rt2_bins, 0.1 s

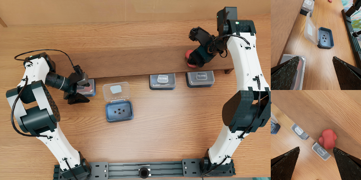R 433 -226 185, 20 30 -93, 69 -72 -9, 82. L 320 241 96, -13 -74 -66, -95 -10 31, 81. Camera 20 36 903, 35 -1 -94, -3 -100 -1

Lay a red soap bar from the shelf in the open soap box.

0 129 124 119 128 130 128 19 128 128 128 128 128 128 27
